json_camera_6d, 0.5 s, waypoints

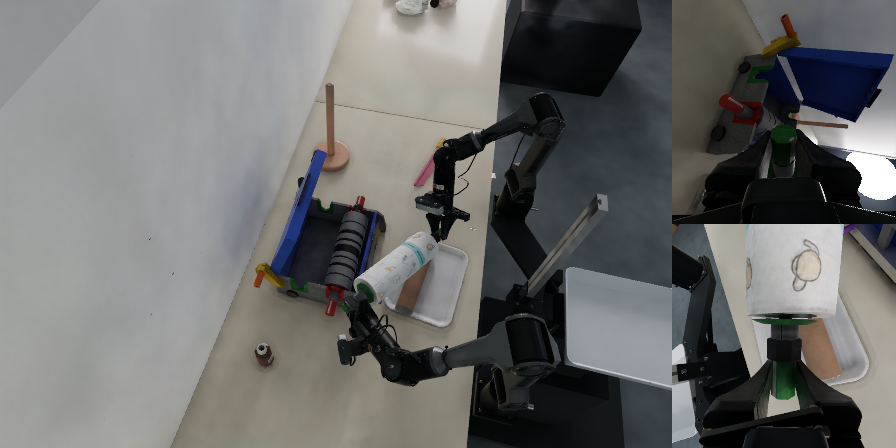R 292 28 1299, 1 93 36, -68 -26 69, 23. L 32 195 1108, -45 -46 77, -12 -82 -56, 23. Camera 1234, 0 -54 -84
{"right": {"position": [0.292, 0.028, 1.299], "rotation": [-0.733, 0.251, -0.632, -0.680, -0.256, 0.687], "gripper": 0.023}, "left": {"position": [0.032, 0.195, 1.108], "rotation": [-0.887, 0.341, -0.311, -0.120, -0.821, -0.558], "gripper": 0.023}}

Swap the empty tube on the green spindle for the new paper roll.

{"right": {"position": [0.300, 0.032, 1.299], "rotation": [-0.742, 0.272, -0.612, -0.667, -0.215, 0.713], "gripper": 0.000}, "left": {"position": [0.034, 0.193, 1.108], "rotation": [-0.896, 0.323, -0.305, -0.105, -0.821, -0.561], "gripper": 0.000}}
